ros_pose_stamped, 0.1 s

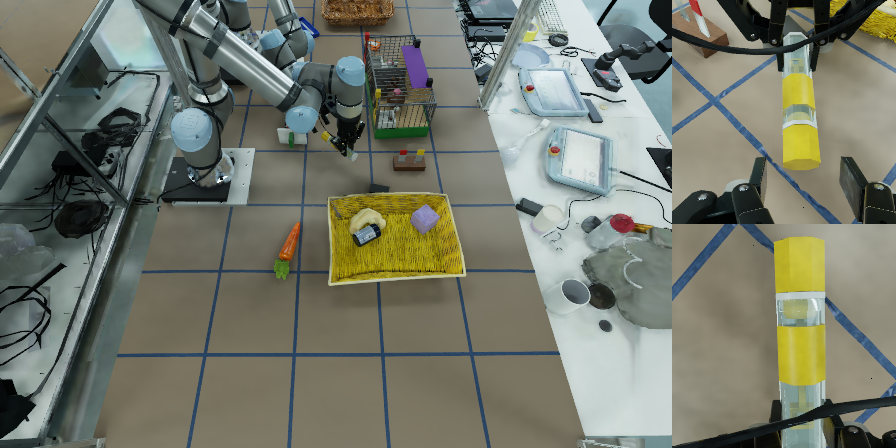R 464 -321 94, 0 0 -100, 72 70 0, 30. L 373 -230 113, 50 -50 -71, -71 -70 0, 54. Camera 428 -1120 979, 0 50 -87, 100 0 0
right_pose: {position: {x: 0.4642, y: -0.3214, z: 0.0936}, orientation: {x: -0.388, y: -0.922, z: 0.002, w: 0.000}}
right_gripper: {position: 0.0305}
left_pose: {position: {x: 0.3732, y: -0.2304, z: 0.1130}, orientation: {x: 0.853, y: -0.356, z: 0.352, w: 0.148}}
left_gripper: {position: 0.0539}

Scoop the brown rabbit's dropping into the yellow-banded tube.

right_gripper: {position: 0.0001}
left_pose: {position: {x: 0.3893, y: -0.2470, z: 0.0897}, orientation: {x: 0.853, y: -0.354, z: 0.356, w: 0.147}}
left_gripper: {position: 0.0538}
